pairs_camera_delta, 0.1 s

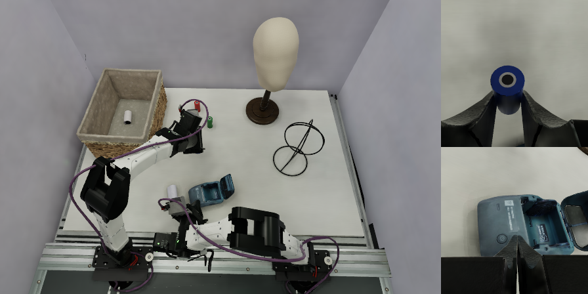R -85 200 966, 5 -74 67, 90 -26 -36, 0. L -90 4 1047, 19 -8 98, 98 -6 -20, 26. Camera 991, 0 -51 -86

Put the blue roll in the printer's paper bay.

R: position x=+4 y=+19 z=+23 rotation rx=-6.1 ry=+1.0 rz=-0.6 | L: position x=+13 y=+39 z=-44 rotation rx=-11.6 ry=+1.5 rz=-2.3 grip=-16
